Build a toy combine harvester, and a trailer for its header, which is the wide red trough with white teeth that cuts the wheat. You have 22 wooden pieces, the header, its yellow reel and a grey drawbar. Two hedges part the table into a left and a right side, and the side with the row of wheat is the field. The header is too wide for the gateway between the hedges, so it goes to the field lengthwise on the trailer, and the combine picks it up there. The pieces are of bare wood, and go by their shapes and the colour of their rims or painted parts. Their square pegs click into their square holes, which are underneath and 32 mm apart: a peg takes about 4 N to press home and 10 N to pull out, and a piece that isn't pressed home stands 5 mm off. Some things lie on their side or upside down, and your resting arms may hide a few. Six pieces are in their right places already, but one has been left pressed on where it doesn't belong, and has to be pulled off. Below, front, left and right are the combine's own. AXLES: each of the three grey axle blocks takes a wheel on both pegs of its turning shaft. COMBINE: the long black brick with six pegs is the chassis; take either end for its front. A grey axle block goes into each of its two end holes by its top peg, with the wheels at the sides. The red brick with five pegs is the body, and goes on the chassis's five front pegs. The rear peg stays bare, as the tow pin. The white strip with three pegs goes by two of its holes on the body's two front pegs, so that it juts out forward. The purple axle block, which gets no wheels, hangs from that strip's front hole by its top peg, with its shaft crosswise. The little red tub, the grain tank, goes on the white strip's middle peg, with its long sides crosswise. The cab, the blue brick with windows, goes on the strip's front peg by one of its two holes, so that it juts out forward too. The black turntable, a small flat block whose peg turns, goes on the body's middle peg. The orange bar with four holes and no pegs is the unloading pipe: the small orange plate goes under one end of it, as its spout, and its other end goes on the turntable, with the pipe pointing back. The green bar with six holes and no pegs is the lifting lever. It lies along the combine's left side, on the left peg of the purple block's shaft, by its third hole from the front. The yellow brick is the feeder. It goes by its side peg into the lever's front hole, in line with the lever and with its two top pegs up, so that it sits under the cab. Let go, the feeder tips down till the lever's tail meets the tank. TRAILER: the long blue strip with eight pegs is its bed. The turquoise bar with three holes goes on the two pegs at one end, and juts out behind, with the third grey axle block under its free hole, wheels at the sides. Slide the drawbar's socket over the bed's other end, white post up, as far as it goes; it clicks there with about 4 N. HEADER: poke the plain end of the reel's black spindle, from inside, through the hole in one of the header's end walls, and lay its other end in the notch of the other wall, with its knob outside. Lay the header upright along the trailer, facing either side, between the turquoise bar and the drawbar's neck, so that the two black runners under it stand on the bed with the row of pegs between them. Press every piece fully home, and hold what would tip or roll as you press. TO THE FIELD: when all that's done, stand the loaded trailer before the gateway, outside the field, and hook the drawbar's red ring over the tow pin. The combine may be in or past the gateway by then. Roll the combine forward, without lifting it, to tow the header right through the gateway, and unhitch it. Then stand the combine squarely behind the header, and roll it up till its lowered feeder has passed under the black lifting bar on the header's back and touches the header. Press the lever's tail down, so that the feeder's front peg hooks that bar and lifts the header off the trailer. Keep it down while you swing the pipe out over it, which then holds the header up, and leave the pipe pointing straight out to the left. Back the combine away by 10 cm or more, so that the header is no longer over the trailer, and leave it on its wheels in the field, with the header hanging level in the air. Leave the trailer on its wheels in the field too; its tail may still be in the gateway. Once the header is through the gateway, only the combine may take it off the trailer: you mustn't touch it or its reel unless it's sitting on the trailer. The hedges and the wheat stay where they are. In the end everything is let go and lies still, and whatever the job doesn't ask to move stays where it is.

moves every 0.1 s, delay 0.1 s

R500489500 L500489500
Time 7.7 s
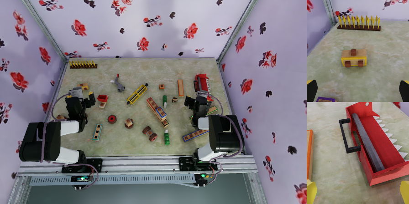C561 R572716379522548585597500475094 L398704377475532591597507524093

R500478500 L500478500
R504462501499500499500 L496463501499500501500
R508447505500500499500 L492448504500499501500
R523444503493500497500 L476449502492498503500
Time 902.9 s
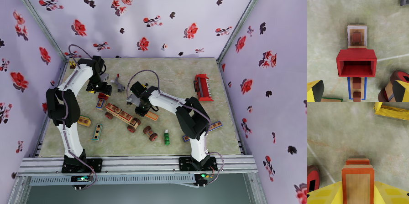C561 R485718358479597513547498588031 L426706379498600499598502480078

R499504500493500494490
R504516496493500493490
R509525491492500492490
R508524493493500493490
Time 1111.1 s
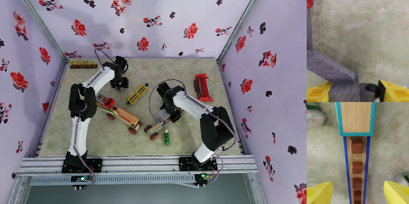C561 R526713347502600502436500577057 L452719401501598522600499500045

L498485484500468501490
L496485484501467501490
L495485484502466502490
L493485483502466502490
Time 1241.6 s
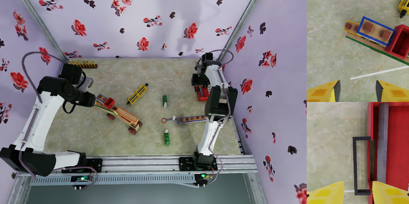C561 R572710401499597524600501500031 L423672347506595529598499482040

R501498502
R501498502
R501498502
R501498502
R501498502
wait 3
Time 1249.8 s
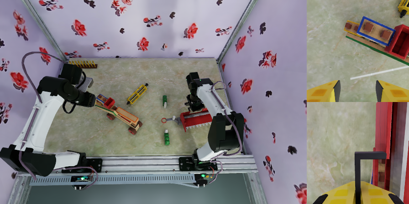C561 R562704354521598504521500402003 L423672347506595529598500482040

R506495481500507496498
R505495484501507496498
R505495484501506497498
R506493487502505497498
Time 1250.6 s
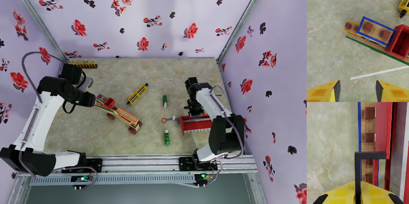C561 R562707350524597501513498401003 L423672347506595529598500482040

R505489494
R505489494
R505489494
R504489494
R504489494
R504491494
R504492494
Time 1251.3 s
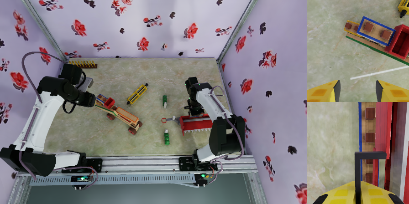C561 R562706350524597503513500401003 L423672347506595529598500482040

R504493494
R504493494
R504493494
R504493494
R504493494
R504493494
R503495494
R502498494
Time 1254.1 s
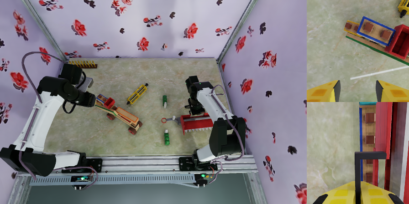C561 R563704351525597503512500401003 L423672347506595529598500482040

R498508521
R498508519
R498508519
R498508519
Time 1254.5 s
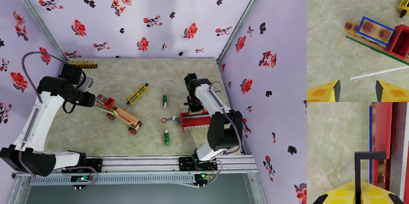C561 R562705354525597502512498401003 L423672347506595529598500482040

R499507518502500501498
R499509515
R499512513
R499513513
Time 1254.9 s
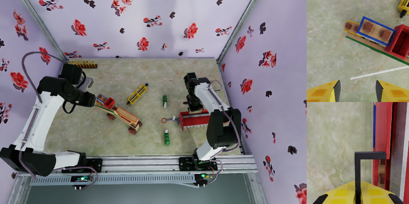C561 R562706356526597501512498401003 L423672347506595529598500482040

R500513512
R500513510
R500512508
R500512508
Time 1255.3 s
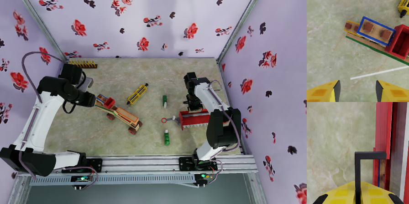C561 R562706357525597503512500401003 L423672347506595529598500482040

R500512508
R500512507
R500512507
R500512508
R500512508
R500512508
R500512508
R500512507
R500510506
R500506504
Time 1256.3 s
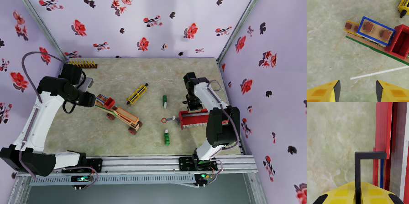C561 R562708358525597503512500401003 L423672347506595529598500482040

R500504502
R500504501
R500504501
R500504501
R500504501
R500504500
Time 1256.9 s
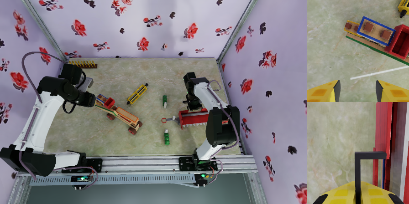C561 R562708359525597504512501401003 L423672347506595529598500482040

R500503500
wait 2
R499503500
R499505500
R499507500
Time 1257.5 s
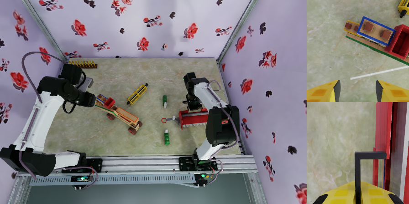C561 R562709359525597503512500401003 L423672347506595529598500482040

R499508500
R499507500
R499507500
R498505501
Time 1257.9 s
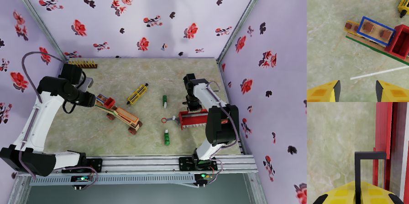C561 R562711359526597503512500401003 L423672347506595529598500482040

R498504501
R498501501
R498501501
R498501501
R498501501
R498501501
R498501501
R498501501
R498501501
R498501501
R498501501
hold
R498501501500500501518
R498501500500500501518
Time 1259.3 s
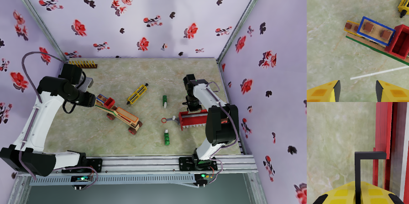C561 R562712359525597503513500401007 L423672347506595529598500482040

R499500500500500501513
R501499498
R501499497
R502499497
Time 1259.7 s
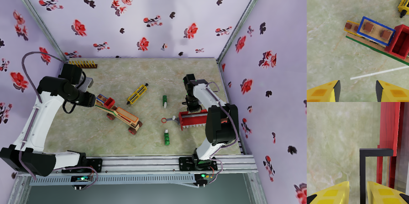C561 R561712360524597504513501401020 L423672347506595529598500482040

R503490496
R503482496
R503471496
R504461496498500498500
R501457496498496498500
R499458494497491498500
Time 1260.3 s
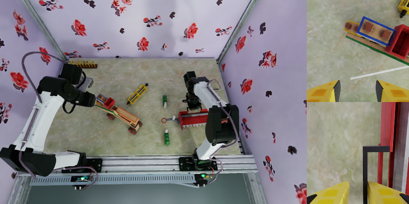C561 R561707362523597505513502401020 L423672347506595529598500482040

R494467495496484498500
R489474497495478498500
R486481498495473499500
R482485500495471499500
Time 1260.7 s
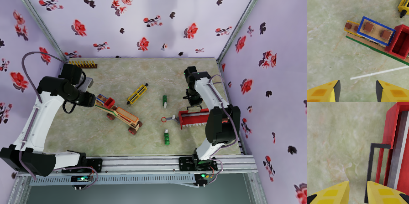C561 R559700364522597508528501404020 L423672347506595529598500482040

R482489501495470499500
R481490504496469499500
R481492505496469499540
R481493508497469499540
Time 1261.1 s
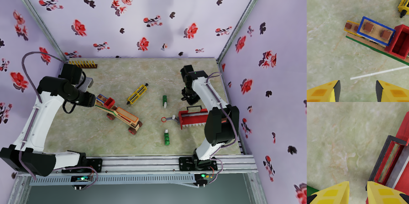C561 R555700365520598510551498414029 L423672347506595529598500482040

R480493510498469499521
R479492512499469500500
R478492513501469500500
R477492514502469500500
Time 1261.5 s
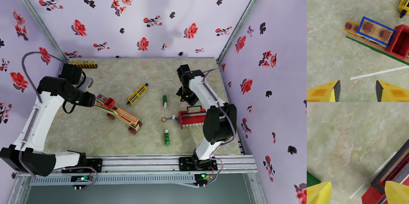C561 R550700366517598510573495432060 L423672347506595529598500482040

R477493514502469500500
R476493515502469500500
R476493516503469500500
R475492515504469500500
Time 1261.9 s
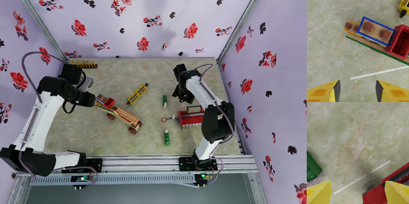C561 R544701369513598513591494458060 L423672347506595529598500482040

R474492515504469499500
R474492515504469499500
R474492516504469499500
R474492515504469500500
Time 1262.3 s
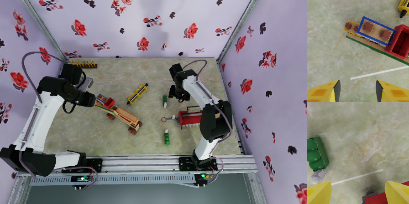C561 R539702371510598516598493482060 L423672347506595529598500482040

R475492514505471500500
R476491513505473500500
R478491512505477500500
R483491511505484500500
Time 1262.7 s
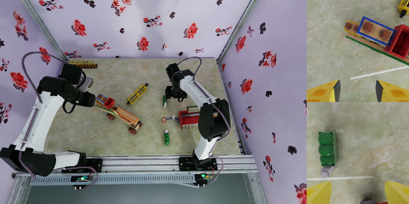C561 R533703373505598519599493510060 L423672347506595529598500482040

R484491510505486500500
R484490510505486501500
R482491510505485501500
R481491510505484501500
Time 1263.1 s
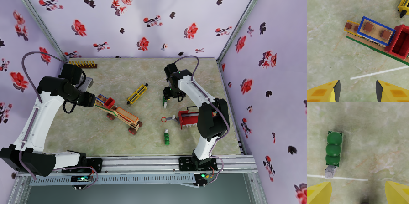C561 R531703374504598520597492522060 L423672347506595529598500482040

R483490510505487501500
R486490509505491501500
R488489509504494501500
R489489508504496501500
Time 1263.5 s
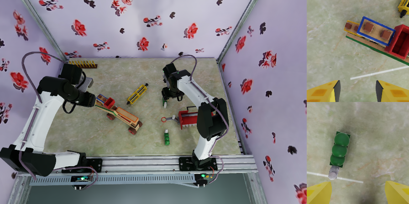C561 R530703375502598521595491530060 L423672347506595529598500482040

R490489507504497502500
R491490506504497502500
R491490505504497502500
R491490505504498501500
